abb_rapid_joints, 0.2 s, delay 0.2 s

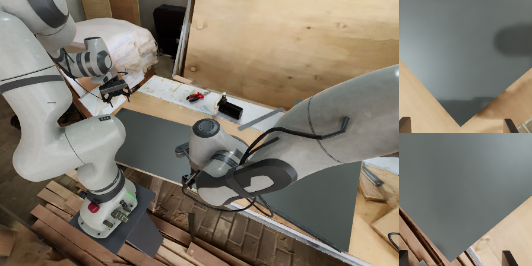R joints 57 25 15 -123 -15 152 27, 180 139 56, 6 7 -100, 82 -57 1, 88. L joints 60 20 -21 -129 9 143 158, 405 743 60, -6 -8 -100, -81 58 0, 88. Camera -123 -5 744, 59 28 -76, 43 -90 0
T_ROB_R: MoveAbsJ [57.0,25.2,14.6,-123.2,-14.6,151.5,26.9], vmax, fine, tool0;
T_ROB_R: g_MoveTo 88.2;
T_ROB_L: MoveAbsJ [60.3,20.0,-20.6,-129.0,8.6,142.7,158.2], vmax, fine, tool0;
T_ROB_L: g_MoveTo 88.2;

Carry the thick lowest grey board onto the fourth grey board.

T_ROB_R: MoveAbsJ [58.5,29.4,13.1,-122.8,-17.1,155.2,29.3], vmax, fine, tool0;
T_ROB_L: MoveAbsJ [59.9,24.8,-18.8,-129.4,11.3,148.2,156.7], vmax, fine, tool0;
